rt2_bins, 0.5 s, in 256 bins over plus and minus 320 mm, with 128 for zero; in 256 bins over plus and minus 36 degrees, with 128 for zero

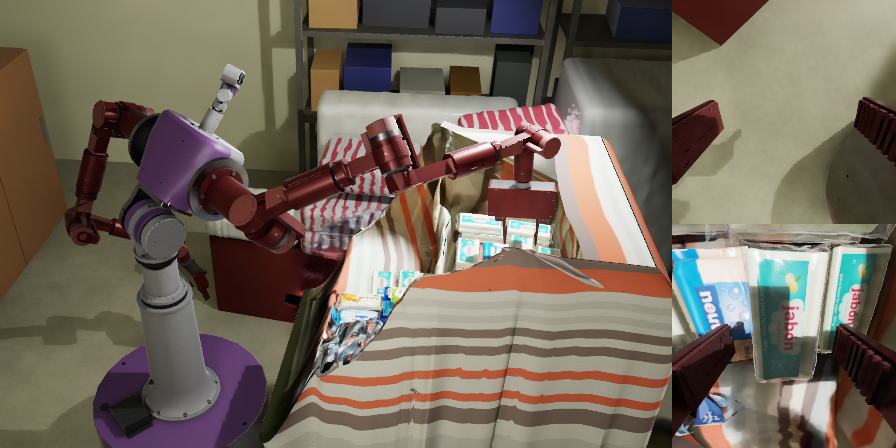R 674 -721 80, 6 -9 -99, 58 -81 10, 68. L 304 398 -616, 24 0 -97, -2 -100 0, 92. Base. Head -43 35. Camera -644 -1592 1156, 52 64 -56, 78 -63 0

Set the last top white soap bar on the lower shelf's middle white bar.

0 129 128 122 128 126 126 66 128 128 128 128 128 128 0 128 128 128 128 128
